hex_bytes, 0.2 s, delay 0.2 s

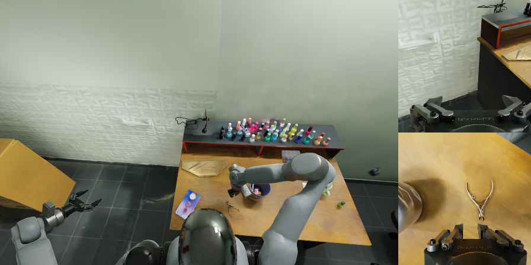R 178 1177 427, 0 100 1, -90 1 -43, 25. L -587 988 376, 39 57 72, 88 0 -47, 102. Camera 1272, -2 78 62, 100 3 0

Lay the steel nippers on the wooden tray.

7F883D8477FF7FA7E3C34800800800800800800000
